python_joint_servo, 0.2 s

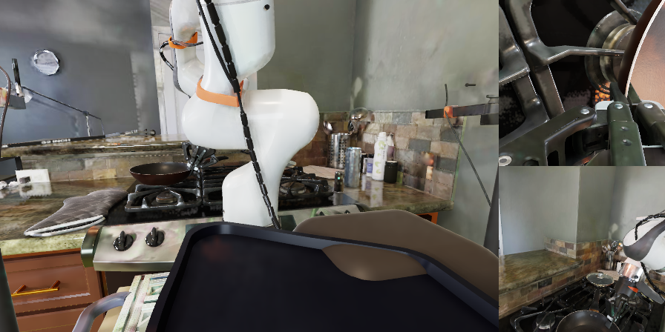R joints -21 -27 31 -163 64 134 -24, 364 131 107, 13 48 -87, 25 83 50, 4. Camera -488 90 295, 96 -18 -20, -18 -98 -2
arm.servo_j([-0.363, -0.475, 0.542, -2.843, 1.112, 2.342, -0.425])
arm.gripper.move(0.004)

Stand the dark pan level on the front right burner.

arm.servo_j([-0.364, -0.472, 0.541, -2.839, 1.114, 2.348, -0.431])
arm.gripper.move(0.000)
